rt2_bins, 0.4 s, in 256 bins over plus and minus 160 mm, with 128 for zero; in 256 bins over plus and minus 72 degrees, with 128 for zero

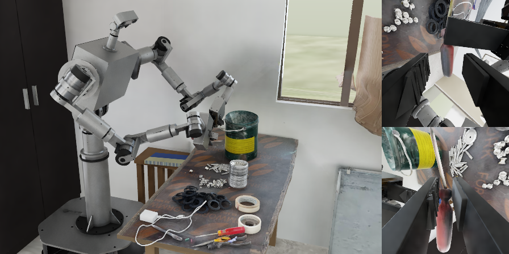R 435 27 208, 0 76 -65, 1 -65 -76, 16. L 404 64 234, -21 -77 -60, 18 -63 75, 42. Camera 959 -1682 928, -32 88 -34, 94 34 0

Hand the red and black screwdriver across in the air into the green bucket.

0 128 128 128 128 128 129 255 126 113 121 128 128 128 106
